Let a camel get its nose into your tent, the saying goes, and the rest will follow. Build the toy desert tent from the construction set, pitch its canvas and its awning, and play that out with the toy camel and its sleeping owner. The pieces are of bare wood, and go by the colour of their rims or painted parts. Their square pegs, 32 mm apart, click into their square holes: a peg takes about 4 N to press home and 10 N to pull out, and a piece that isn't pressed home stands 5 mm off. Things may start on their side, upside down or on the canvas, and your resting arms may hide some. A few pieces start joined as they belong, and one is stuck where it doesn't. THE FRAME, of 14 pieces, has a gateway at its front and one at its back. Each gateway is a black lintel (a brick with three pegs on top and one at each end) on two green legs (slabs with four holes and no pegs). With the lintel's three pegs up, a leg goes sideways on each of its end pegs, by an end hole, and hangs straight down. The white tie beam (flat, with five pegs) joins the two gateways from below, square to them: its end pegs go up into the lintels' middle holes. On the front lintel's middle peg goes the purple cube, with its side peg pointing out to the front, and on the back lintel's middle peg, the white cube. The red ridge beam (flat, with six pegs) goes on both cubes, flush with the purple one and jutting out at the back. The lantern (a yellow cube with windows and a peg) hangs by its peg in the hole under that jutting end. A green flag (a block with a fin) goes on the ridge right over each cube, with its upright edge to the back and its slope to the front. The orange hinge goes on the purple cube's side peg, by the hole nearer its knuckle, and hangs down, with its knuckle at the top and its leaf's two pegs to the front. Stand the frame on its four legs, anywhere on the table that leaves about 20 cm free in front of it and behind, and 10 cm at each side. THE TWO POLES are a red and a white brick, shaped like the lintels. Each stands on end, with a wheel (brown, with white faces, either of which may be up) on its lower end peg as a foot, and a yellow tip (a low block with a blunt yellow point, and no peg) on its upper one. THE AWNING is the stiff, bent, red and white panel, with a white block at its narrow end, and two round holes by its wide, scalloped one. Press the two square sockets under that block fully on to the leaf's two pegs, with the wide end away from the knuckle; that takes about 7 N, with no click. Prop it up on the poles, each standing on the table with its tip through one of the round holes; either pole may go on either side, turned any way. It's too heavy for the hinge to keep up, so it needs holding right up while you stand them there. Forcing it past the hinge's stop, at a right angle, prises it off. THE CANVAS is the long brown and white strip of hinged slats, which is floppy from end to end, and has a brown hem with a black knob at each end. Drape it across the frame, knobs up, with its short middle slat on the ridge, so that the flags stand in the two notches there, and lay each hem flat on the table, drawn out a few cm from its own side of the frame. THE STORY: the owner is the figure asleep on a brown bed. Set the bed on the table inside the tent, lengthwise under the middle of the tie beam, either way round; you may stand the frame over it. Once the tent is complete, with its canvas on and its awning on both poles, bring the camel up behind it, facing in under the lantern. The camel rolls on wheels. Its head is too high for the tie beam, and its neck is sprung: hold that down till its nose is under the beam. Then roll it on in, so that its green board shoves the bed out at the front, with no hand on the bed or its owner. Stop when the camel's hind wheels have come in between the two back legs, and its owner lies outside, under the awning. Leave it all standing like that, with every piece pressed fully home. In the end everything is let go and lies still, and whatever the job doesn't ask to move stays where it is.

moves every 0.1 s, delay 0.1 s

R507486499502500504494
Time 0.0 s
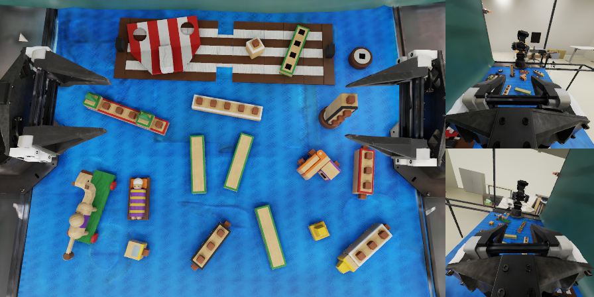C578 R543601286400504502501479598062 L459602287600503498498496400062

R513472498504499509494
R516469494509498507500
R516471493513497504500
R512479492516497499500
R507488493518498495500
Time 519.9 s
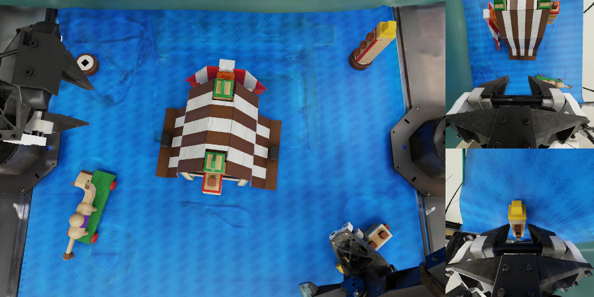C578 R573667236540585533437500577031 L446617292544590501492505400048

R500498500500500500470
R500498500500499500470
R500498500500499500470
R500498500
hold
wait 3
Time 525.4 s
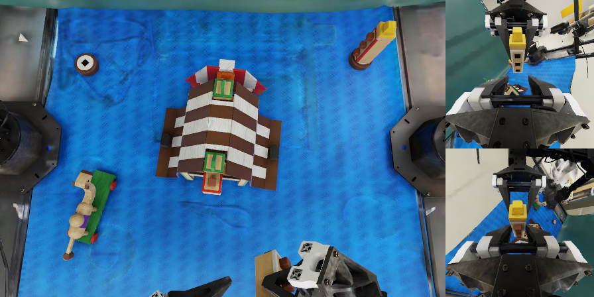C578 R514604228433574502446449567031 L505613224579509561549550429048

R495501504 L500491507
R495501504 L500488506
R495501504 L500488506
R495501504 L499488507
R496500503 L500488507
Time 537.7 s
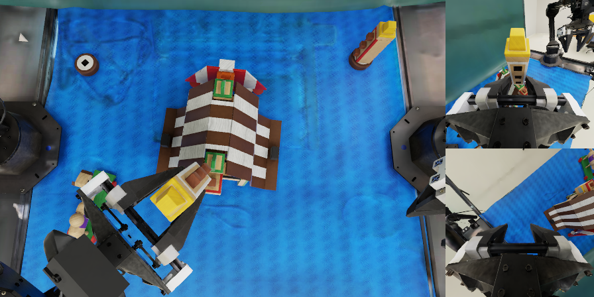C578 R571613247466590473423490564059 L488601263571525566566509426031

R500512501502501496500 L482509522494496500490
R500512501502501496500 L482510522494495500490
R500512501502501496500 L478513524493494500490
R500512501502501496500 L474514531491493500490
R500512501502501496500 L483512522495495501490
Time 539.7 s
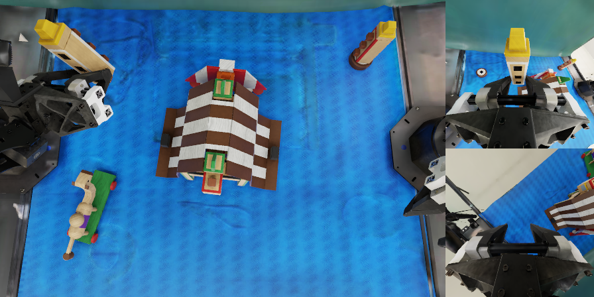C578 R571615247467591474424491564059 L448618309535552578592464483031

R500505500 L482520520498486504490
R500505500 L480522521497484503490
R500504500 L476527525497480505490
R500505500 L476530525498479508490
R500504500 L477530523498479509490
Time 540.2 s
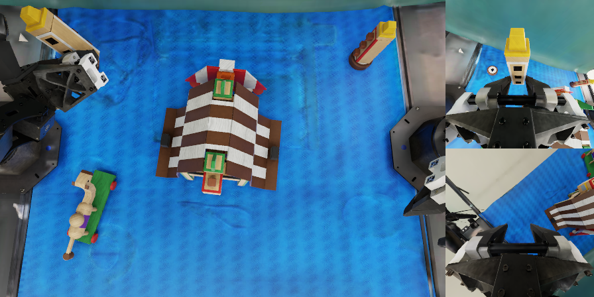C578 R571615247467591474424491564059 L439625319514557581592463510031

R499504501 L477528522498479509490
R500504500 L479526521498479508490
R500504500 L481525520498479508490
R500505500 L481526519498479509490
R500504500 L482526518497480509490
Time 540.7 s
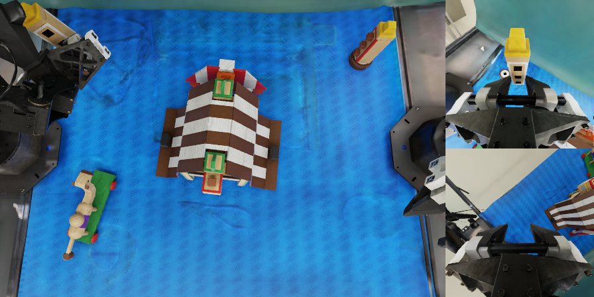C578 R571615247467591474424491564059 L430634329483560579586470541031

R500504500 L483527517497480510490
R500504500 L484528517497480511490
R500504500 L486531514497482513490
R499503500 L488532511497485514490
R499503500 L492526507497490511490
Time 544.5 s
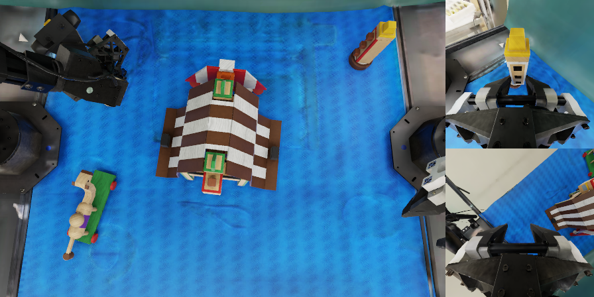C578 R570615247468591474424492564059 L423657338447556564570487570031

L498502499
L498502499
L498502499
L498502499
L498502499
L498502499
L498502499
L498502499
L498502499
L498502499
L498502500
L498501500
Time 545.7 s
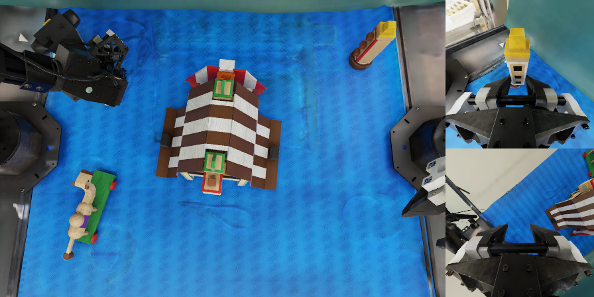C578 R570615247468591474424492564059 L422657338446556563571489570031

L498501500
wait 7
L497503499500499503490
L496505499500499505490
L495506499499499506490
L497504499499500504490
L499502500
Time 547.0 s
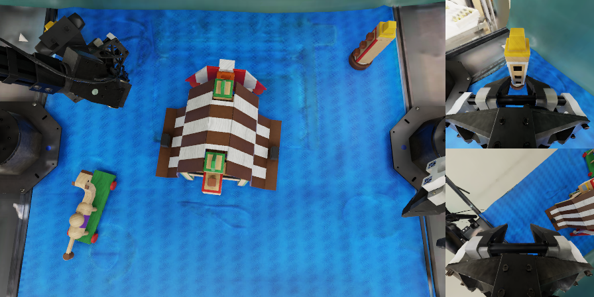C578 R570615247468591474424492564059 L421659338442553562570494571031

hold
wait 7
L501501500
hold
hold
hold
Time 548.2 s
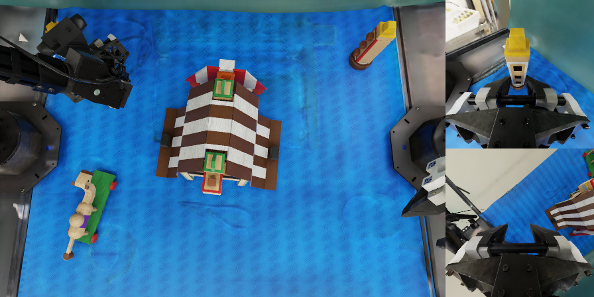C578 R570615247468591474424492564059 L420659338442553562571495571031

hold
L499503500499500501490
L498505499499500503490
L498504499
L497504499499500503490
L496505499499500503490
L496505499499500504490
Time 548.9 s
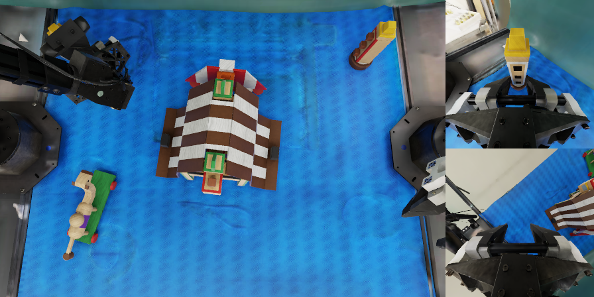C578 R570615247468591474424492564059 L420661338440551561571498571031

L497504499499500503490
L498502499
L497502499
L498502499
L498501499
L498501499
L498501499
L498501499
L498501499
L498501499
L498501499
L498501499
L498501499
L498501499
L498504499
L498506498
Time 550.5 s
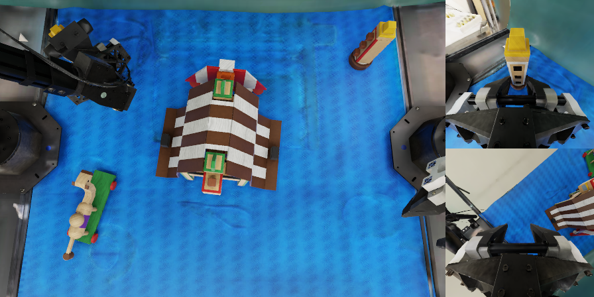C578 R570615247468591474424492564059 L419662338439550561571500570031

L499509498498500500490
L500509497497499498490
L501510497497500498490
L500511496497499498490
L500511496497499498490
L500510497497500498490
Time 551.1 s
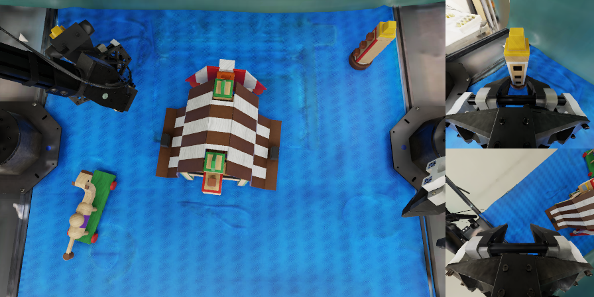C578 R570615247468591474424491564059 L419663338439550562571500570031

L500510497497500498490
L500510497497500498490
L500504498498500499490
L499499499500499500490
L498500499
L498500499
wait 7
R489497502496503506460 L500488499
R479495504493506511460 L501476500500500498490
R468500507492508512473 L502472502501502498490
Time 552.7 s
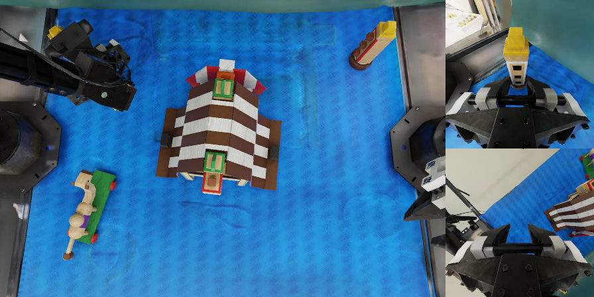C578 R568614246464589472425490566036 L419662337438551560570501571031

R463508509494509511493 L504474503501503497490
R467511509496509508500 L503480502500503498490
R468513512497509508500 L506486503499507496490
R466513515497509509500 L508492504497510495490
R467512517497509509500 L509495504496512495490
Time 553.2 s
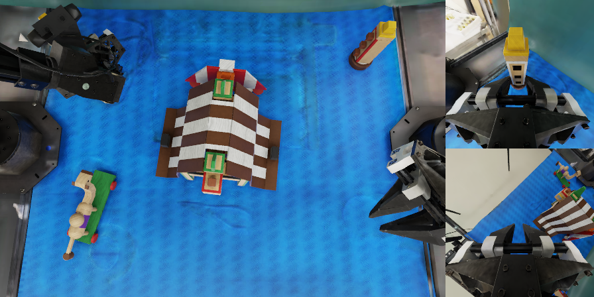C578 R551616251445578471437484576019 L421654337445557561574500567031

R469514520498509508500 L509497504496513494490
R469514522498510508500 L510498504496514494490
R471514523499510508500 L510498504496514494490
R473515526499510508500 L510498504497514495490
R475516530500510508500 L510498504497515495490
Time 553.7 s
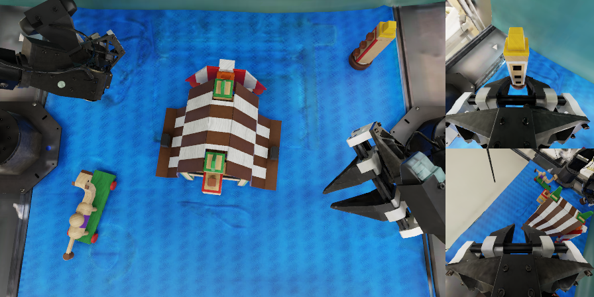C578 R537621259431569478451478585019 L424653338462567564585498552031

R476516531500511508500 L510499504497515495490
R479516533500511507500 L511499505497515495490
R482516534501510507500 L511498505497515496490
R483517537501511507500 L511499504498515496490
R486517538501512507500 L512498504498515496490
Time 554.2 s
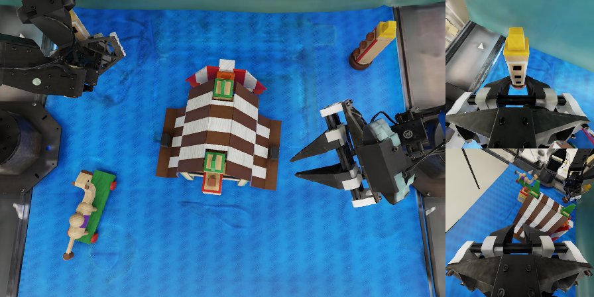C578 R527627274421560490468472590019 L429654338482574565594494534031

R490518539502512506500 L512499504498516496490
R492517539502511506500 L513498505499515496490
R495518539502511506500 L513499505499515497490
R498518540503511505500 L513499504499516498490
R500519540503511505500 L513499504500517498490
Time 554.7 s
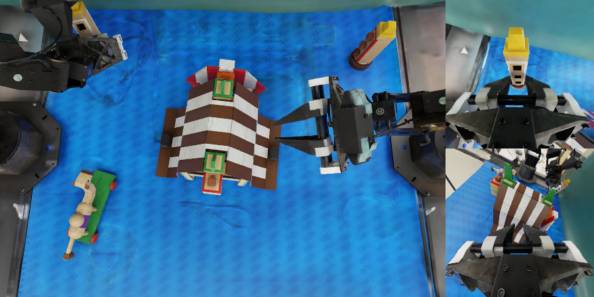C578 R522634291415552507486466593019 L434654339500577564599489513031

R504520539503511504500 L513499504500516497490
R507521539504511503500 L513499504501517498490
R509521537504511502500 L513498503501516498490
R512525535503510501500 L514498503501517498490
R514527533502510500500 L515499503501518499490
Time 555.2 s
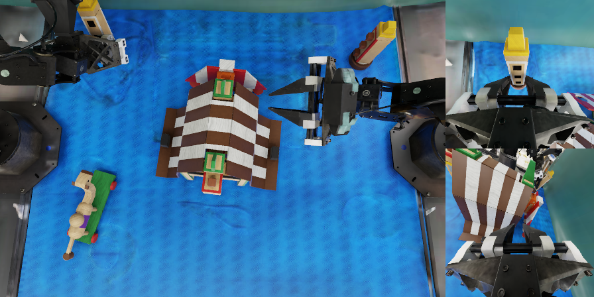C578 R523643307415548523502460592019 L438654340517578561598486490031

R514525527502508499500 L514499503501517499490
R510526519501506498500 L515499503502518499490
R506529514501504498500 L518499503502521498490
R500527510 L519502503502523499490
R495522506 L519505503502524500490
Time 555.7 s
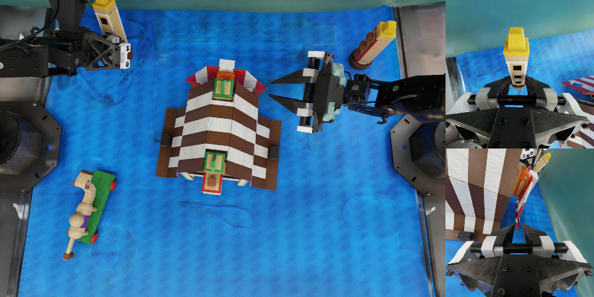C578 R525655316419549531509458590019 L444654341535576554591484463031

R496511504 L519506502503524500490
R497501502 L520504502503524500490
R499497501 L521501502504524499490
R500497502 L524498504504523497490
R500497501 L525497505504522495490
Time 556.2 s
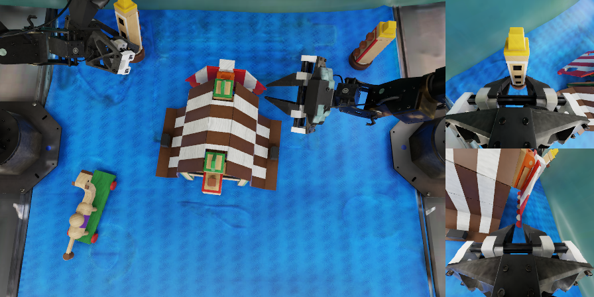C578 R524659317419550531509458590019 L451656342552574543573487433031

R500496501 L525495505505523496490
R500496501 L524496504505524496490
R501496501 L524496504506524495490
R501496501 L524496505506523494490
R501496501 L524496505506522493490
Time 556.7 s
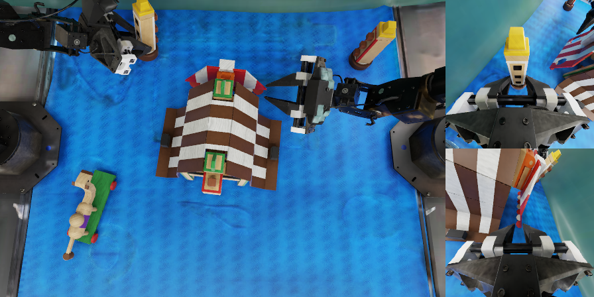C578 R523659317419550531509458590019 L458656343568568527545490411031

R501497501 L523496505506522492490
R501496502 L523496504506522492490
R502495501 L522496503506521491490
R502494501500501502500 L520497502506521490490
R502493500 L518500501505519490490
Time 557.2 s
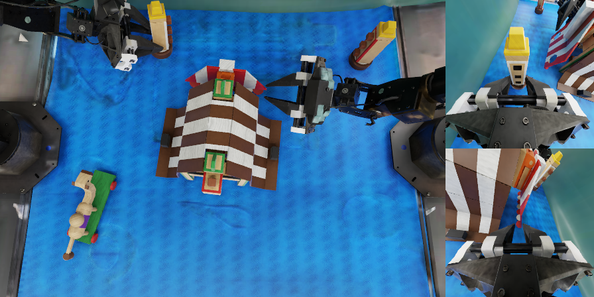C578 R523659317419550531509458590019 L466657344581558509514495401031

R503493501 L516502501504516491490
R502492500500500503500 L512500501503511493490
R503493500 L509500501501506496490
R503494500 L507501501501503497490
R504495501 L506503501501502497490
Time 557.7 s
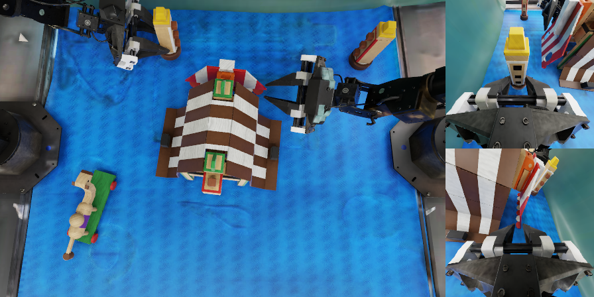C578 R523658317418549531509457590019 L468660344585553499500498400031

R504495500 L506503501501502497490
R504495500 L505504501
R504495500 L505501502
R504496501 L505498502
R504496500 L504496501
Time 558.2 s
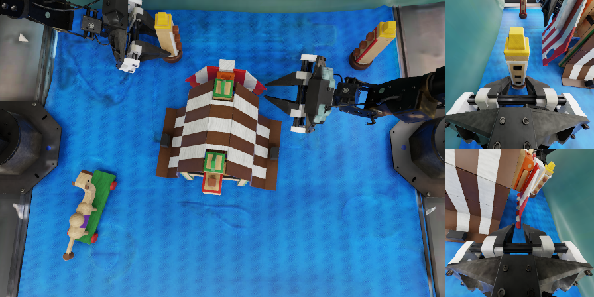C578 R523657317418548531509457590019 L469663344585552499500498400031

R504497500 L505495502
R504498500 L505495502
R503498500 L504495502
R503498500 L505495501
R503498500 L505495501
R504498500 L505495501
R504498500 L505495501
R503498500 L505495501
R502499500 L504496501
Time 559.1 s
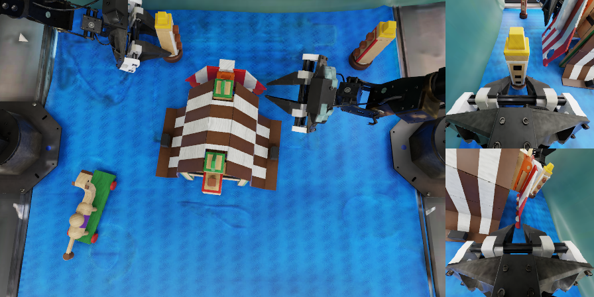C578 R524657317418548531509458590019 L469662345586551499499499400031

R502499501 L503497501
R502499500
R502499501
R502499500
R502499500
R502499500
R502499500
R502499500
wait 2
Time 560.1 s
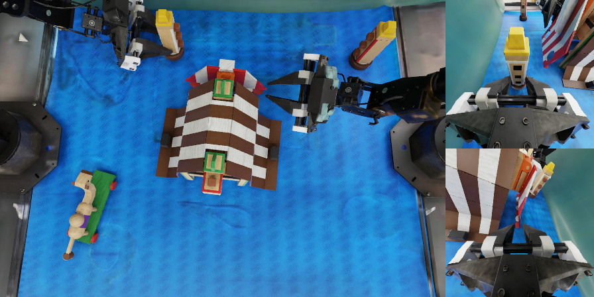C578 R524657317418548531510458590019 L470661345586550499499499400031

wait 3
R493504503
R485508506501501500500
R480510508
R479508508
R483505505
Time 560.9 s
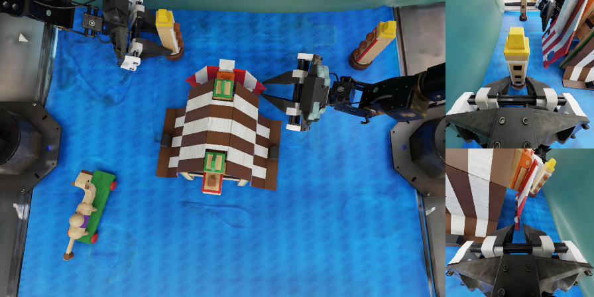C578 R520660319419548532511458590019 L470661345586550499499499400031

R486503505
R491499509506499500500
R494495514510500499500
R497493517512500499500
R497491518512500500500
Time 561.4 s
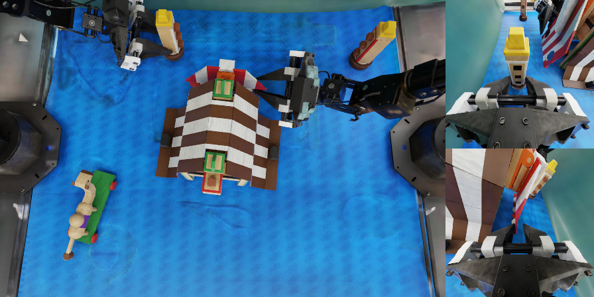C578 R518660322419547536509450586019 L470661345586550499499499400031

R497491517512500500500
R497490516512501500500
R497490514512501500500
R497490514512501500500
R497486516516501500500
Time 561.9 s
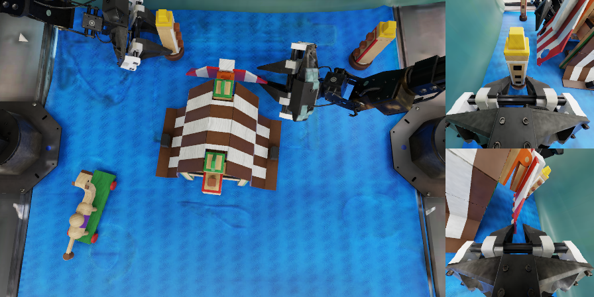C578 R519657327420541543507435575019 L470661345586550499499499400031

R497484518520501500500
R497483518521501499500
R497482517521501499500
R497482516520501500500
R497480515520501500500
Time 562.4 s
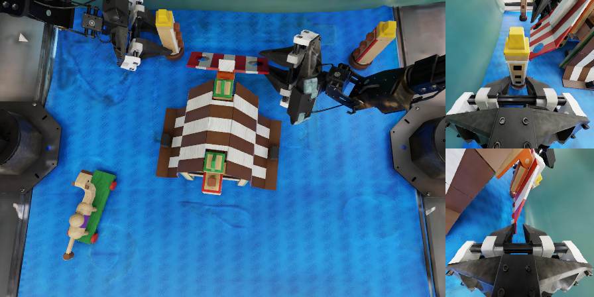C578 R519651333421529554504414552019 L470661345586550499499499400031

R497481513520501500500
R497481511519501499500
R497481510518500499500
R496481509517500500500
R496480508517500500500
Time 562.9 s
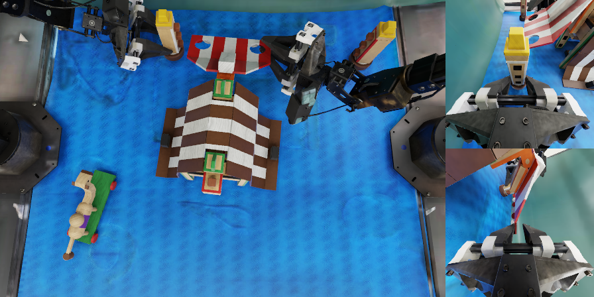C578 R520645337421516559501404528019 L470661345586550499499499400031

R496480507517501500500
R496481505516500500500
R496481504516500501500
R496482503515500500500
R496483503514500500500
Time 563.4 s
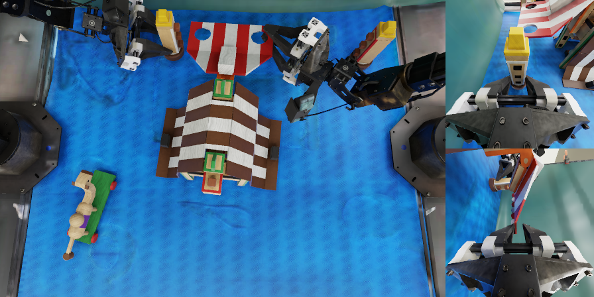C578 R520637339422502562499400501019 L470661345586550499499499400031

R496484502513500500500
R496484501513500500500
R496484501513500500500
R496485500512500501500
R495485500511499501500
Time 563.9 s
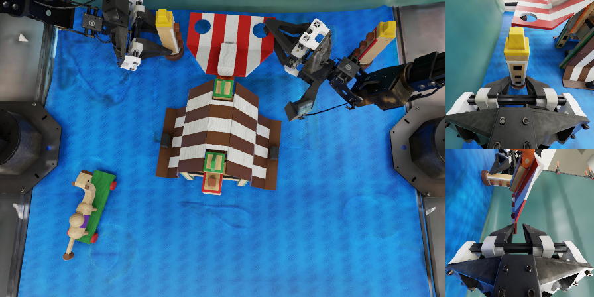C578 R520632339422492562496402483019 L470661345586550499499499400031

R495485500511499501500
R495487499510500500500
R495487499510500500500
R495488498509499501500
R495488498509499501500
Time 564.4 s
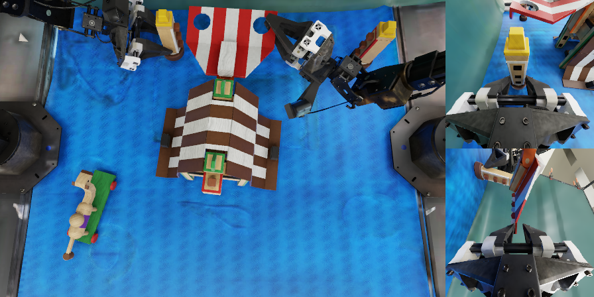C578 R520628339421485560495405470019 L470661345586550499499499400031

R495491499506499501500
R496493499503500501500
R496495500
R496495500
R496495500
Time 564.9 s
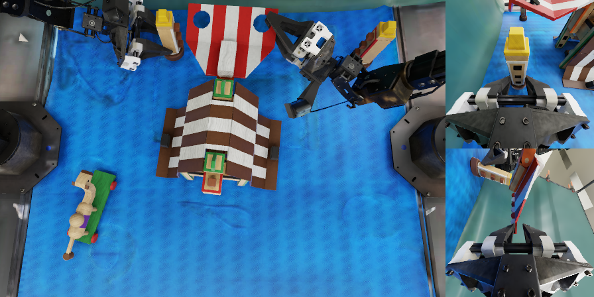C578 R520627339421483559495406465019 L470661345586550499499499400031

R496495500
R495495500
R496495500
R495495499
R496495500
R496495500
R495495500
R496495500
R495495499
R495495499
R496495500
R496495500
R496495500
R495495499
R495495499
R496496500
R496497500
R496496499
R496496499
R496496499
R496497500
R496497500
R496497500
R496497499
R496496499
R497498500
R497498500
R497497500
R497497500
R496498499
R496497499
R497496500
R496495500
R496495500
R497495500
R497494500
R497494500
R497495499
R497494499
R497494499
R497494499
R498494500
R497495500
R498495500
